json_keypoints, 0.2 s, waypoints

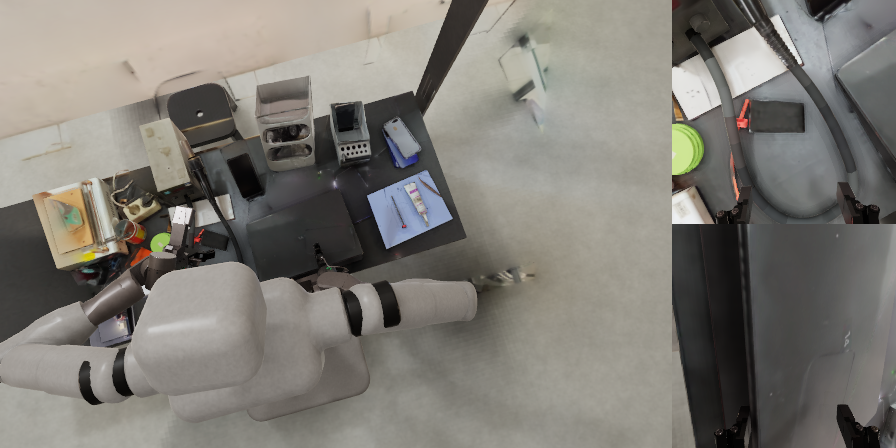R 190 -169 89, 49 2 -87, 87 5 49, 70. L 285 173 190, 31 -14 -94, -42 -91 0, 70. Camera 1 -172 1449, 20 -5 -98, -25 -97 0
{"right": {"points": [131.9, -171.5, 193.9, 150.8, -171.4, 67.1, 229.5, -166.5, 110.9]}, "left": {"points": [248.2, 190.3, 302.9, 266.4, 132.2, 190.1, 304.3, 214.0, 190.1]}}

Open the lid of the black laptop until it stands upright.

{"right": {"points": [144.0, -171.0, 212.2, 167.3, -169.9, 86.2, 244.4, -165.2, 132.8]}, "left": {"points": [248.4, 190.2, 303.0, 266.4, 132.2, 190.1, 304.4, 214.0, 190.1]}}
